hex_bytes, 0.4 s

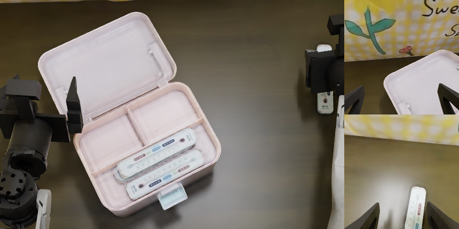R 279 958 399, -11 69 71, 99 0 15, 55. L -204 848 300, 6 35 93, 100 1 -7, 90. Camera 1048, 0 96 28, 100 0 0

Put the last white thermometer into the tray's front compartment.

7C48C98977117DA8D85FA800800800800800800019
